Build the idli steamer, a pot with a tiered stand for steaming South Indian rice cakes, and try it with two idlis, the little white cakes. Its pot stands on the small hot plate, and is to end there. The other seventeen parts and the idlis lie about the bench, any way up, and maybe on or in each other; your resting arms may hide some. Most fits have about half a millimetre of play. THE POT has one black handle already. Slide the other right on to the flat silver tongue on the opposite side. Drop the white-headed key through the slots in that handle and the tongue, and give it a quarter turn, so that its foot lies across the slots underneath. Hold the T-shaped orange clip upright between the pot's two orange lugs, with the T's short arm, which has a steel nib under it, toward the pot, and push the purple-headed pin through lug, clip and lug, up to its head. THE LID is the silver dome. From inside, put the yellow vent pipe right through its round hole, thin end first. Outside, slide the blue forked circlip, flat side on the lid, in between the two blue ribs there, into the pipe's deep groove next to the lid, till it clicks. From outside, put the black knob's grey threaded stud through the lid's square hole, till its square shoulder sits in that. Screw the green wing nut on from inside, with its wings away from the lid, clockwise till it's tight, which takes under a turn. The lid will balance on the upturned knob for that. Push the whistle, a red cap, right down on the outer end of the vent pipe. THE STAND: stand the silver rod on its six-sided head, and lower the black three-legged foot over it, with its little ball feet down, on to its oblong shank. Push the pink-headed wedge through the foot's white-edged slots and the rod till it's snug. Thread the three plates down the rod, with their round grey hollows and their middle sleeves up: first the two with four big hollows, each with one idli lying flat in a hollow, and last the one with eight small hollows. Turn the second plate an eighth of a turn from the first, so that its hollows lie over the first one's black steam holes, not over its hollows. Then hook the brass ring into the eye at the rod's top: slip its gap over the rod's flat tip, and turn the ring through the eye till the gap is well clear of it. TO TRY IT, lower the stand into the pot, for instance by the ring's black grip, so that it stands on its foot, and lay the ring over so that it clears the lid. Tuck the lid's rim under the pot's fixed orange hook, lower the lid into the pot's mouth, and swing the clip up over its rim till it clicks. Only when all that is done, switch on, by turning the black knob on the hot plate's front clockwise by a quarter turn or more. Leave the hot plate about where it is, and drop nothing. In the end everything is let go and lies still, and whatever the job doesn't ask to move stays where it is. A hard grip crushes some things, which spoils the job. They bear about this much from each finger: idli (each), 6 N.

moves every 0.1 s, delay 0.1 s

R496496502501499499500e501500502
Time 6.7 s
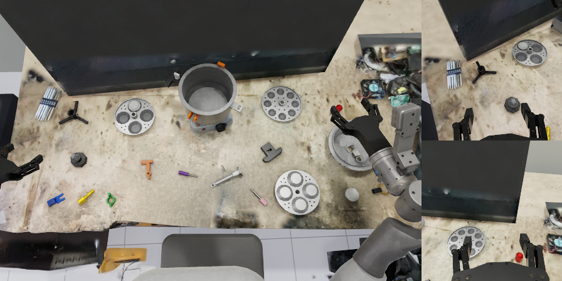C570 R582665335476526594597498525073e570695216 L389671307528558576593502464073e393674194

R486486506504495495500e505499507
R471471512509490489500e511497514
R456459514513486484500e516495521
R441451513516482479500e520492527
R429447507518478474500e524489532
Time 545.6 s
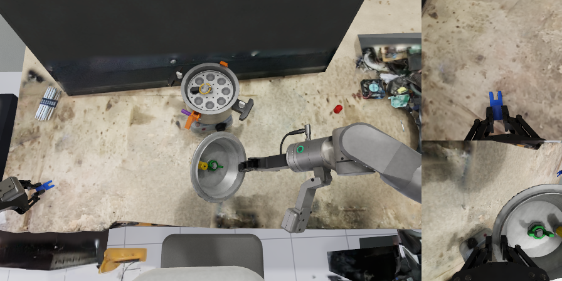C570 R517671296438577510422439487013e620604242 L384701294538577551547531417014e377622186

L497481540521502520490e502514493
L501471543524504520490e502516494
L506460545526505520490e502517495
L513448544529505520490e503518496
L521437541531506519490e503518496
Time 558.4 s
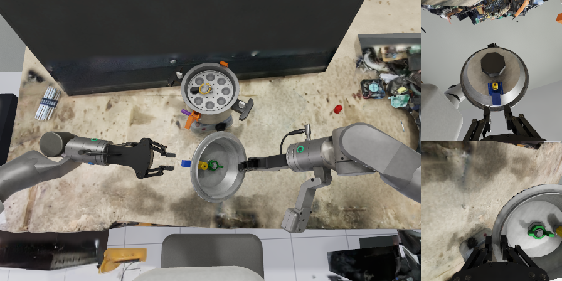C570 R517671296437577510422439487013e620604242 L480658296599496485512464592021e378626246

L495500501
L495500501
L495500502
L495500502
L495501501
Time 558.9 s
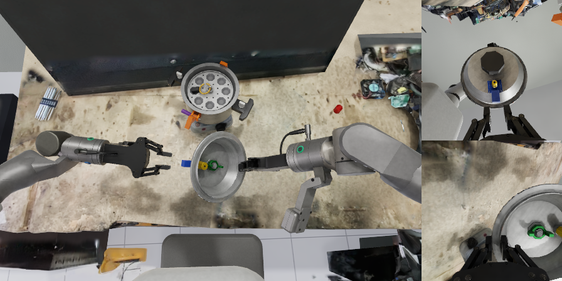C570 R517671296437577510422439487013e620604242 L477658296599496485512464592021e378626246

L495501501
L495501501
L495500501
L495500501
L496500501
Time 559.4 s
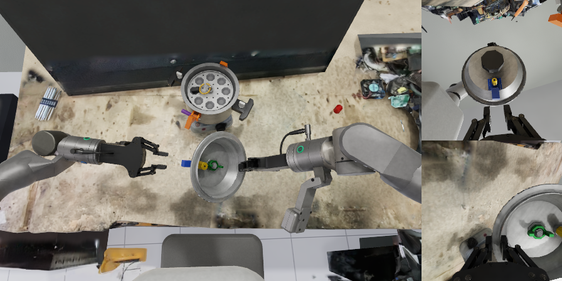C570 R517671296437577510422439487013e620604242 L475658296599495485512464592021e378626245

L498501501
hold
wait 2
L504502500499500502500e500501500
L517508500498499506500e501503501
L531515500498498511500e501505503
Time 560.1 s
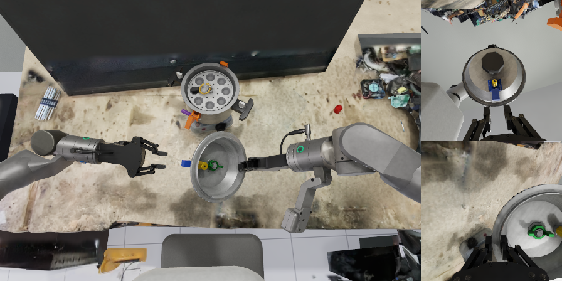C570 R517671296437577510422439487013e620604242 L477660297599500486513465593021e378627245

L536519501500497514500e502506504
L533517504503496513500e502506504
L522511504503497509500e501505502
L510503500501499503500e501502501
L503500499
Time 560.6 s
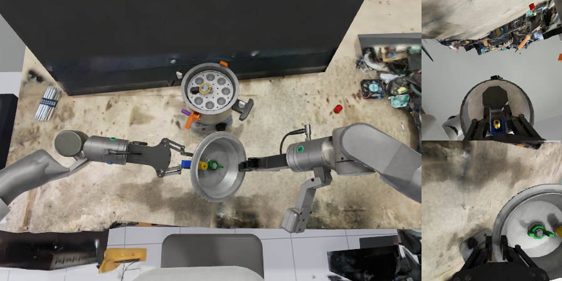C570 R517671296437577510422439487013e620604242 L490668299598519492514466593021e378629246

hold
hold
hold
L500499500500500500534
L500500500500500500534
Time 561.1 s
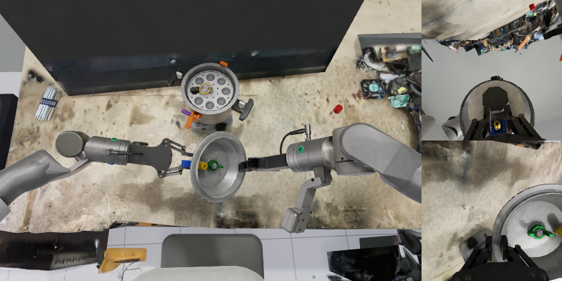C570 R517671296437577510422439487013e620604242 L490668299598519492514466593031e378629246

L500500500500500500523
L500500500500500500506
hold
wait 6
L503501499
L505501499
